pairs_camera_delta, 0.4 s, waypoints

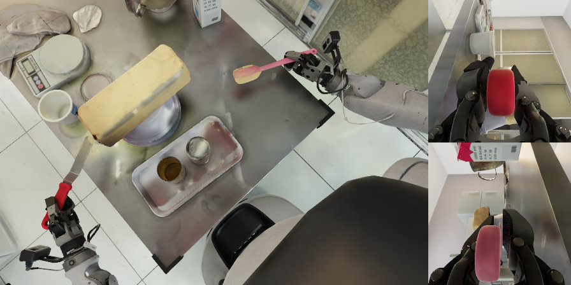R 228 -270 807, -84 -52 13, 1 23 97, 9. L -416 153 675, -51 -84 18, 0 -21 -98, 18. Camera 796, 0 -21 -98

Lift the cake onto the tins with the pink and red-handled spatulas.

R: position x=-126 y=+1 z=-26 rotation rx=+0.4 ry=+2.9 rz=+13.6 grip=-9 | L: position x=+0 y=+0 z=+0 rotation rx=-0.1 ry=+0.0 rz=+0.1 grip=-18
